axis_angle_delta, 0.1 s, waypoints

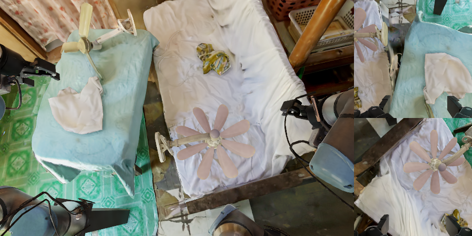R 397 -398 430, 30 2 -95, 32 94 12, 88. L 427 390 471, 24 -10 -97, -25 95 -16, 88. Camera 114 -103 1026, 38 10 -92, 13 -99 -5

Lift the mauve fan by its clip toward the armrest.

right position: 2.6 4.4 -9.3; rotation: 0.41 0.52 -0.75 22.1
left position: 4.6 -3.5 -3.5; rotation: -0.48 0.62 0.61 22.8
